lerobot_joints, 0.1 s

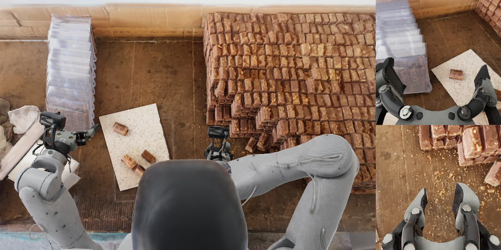R joints 27 -64 -44 -128 106 50 -67, 408 -130 82, 72 -9 -68, -12 -99 0, 43. L joints 82 -84 -123 -127 51 -32 -63, 460 341 227, 93 -26 -26, -27 -96 0, 121. Camera 66 -7 1112, 39 -1 -92, -1 -100 1
{"right_j1.pos": 27.2, "right_j2.pos": -63.8, "right_j3.pos": -44.2, "right_j4.pos": -128.3, "right_j5.pos": 106.3, "right_j6.pos": 49.9, "right_j7.pos": -67.3, "right_grip.pos": 36, "left_j1.pos": 82.2, "left_j2.pos": -84.3, "left_j3.pos": -122.8, "left_j4.pos": -126.8, "left_j5.pos": 50.9, "left_j6.pos": -32.4, "left_j7.pos": -62.8, "left_grip.pos": 100}

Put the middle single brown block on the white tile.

{"right_j1.pos": 30.6, "right_j2.pos": -63.7, "right_j3.pos": -47.9, "right_j4.pos": -130.0, "right_j5.pos": 110.5, "right_j6.pos": 46.2, "right_j7.pos": -70.5, "right_grip.pos": 36, "left_j1.pos": 82.2, "left_j2.pos": -84.3, "left_j3.pos": -122.8, "left_j4.pos": -126.8, "left_j5.pos": 50.9, "left_j6.pos": -32.4, "left_j7.pos": -62.8, "left_grip.pos": 100}
